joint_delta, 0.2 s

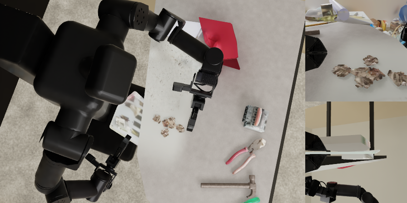R joints 12 -41 34 -68 111 -30 -72, 122 -135 -59, 20 98 -2, 0 2 100, 5. L joints -22 26 -21 -79 -69 -71 -24, 386 4 44, 9 -84 -54, -5 53 -84, 0. Camera 267 -174 1364, -7 18 -98, 94 35 0

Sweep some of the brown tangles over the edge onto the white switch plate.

R500500500500500500500495 L495507482503494513520500
